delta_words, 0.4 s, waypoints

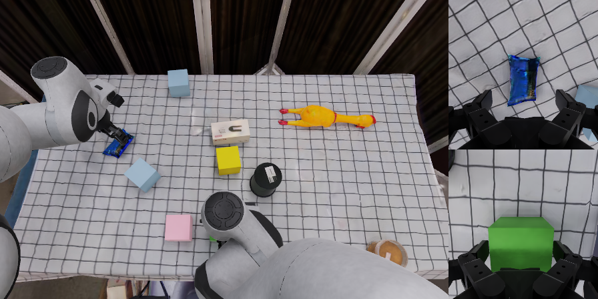R 5 786 72, 0 100 0, 1 0 -100, 85. L -346 753 348, 0 100 0, 87 0 -50, 85. Camera 838, 1 93 37, 100 -1 0

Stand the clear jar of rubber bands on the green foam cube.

R right 12 up 54 near 2 tipaway 0 close 1 L near 1 tipaway 0 close 1
